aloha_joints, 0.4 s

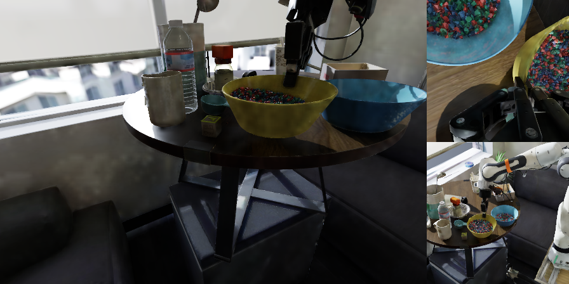R joints 18 -6 -13 -125 25 112 -24, 474 143 84, -15 42 -90, -29 85 44, 5. Camera 232 497 177, 72 -50 -48, -59 -81 -4
[0.322, -0.096, -0.224, -2.181, 0.437, 1.946, -0.413, 0.06]

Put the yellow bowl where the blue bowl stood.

[0.230, 0.011, -0.318, -1.932, 0.434, 1.789, -0.410, 0.00]
